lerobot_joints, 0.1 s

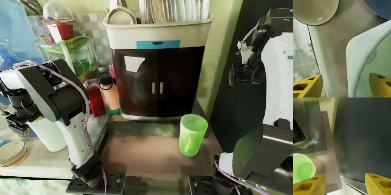R joints -21 54 85 -75 1 -15, 199 -312 351, 65 -27 -71, -19 -96 20, 47. L joints 66 83 73 -62 -2 -14, 120 519 182, 9 29 -95, 99 -16 4, 54. Camera -259 1 559, 85 8 -52, 7 -100 -3
{"right_j1.pos": -21.5, "right_j2.pos": 54.5, "right_j3.pos": 84.6, "right_j4.pos": -75.4, "right_j5.pos": 0.8, "right_j6.pos": -15.3, "right_grip.pos": 50, "left_j1.pos": 66.3, "left_j2.pos": 83.0, "left_j3.pos": 73.1, "left_j4.pos": -62.4, "left_j5.pos": -2.0, "left_j6.pos": -14.2, "left_grip.pos": 57}

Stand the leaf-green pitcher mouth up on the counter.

{"right_j1.pos": -21.5, "right_j2.pos": 54.5, "right_j3.pos": 84.6, "right_j4.pos": -75.4, "right_j5.pos": 0.8, "right_j6.pos": -15.3, "right_grip.pos": 51, "left_j1.pos": 66.3, "left_j2.pos": 82.4, "left_j3.pos": 75.5, "left_j4.pos": -64.9, "left_j5.pos": -2.2, "left_j6.pos": -14.1, "left_grip.pos": 57}
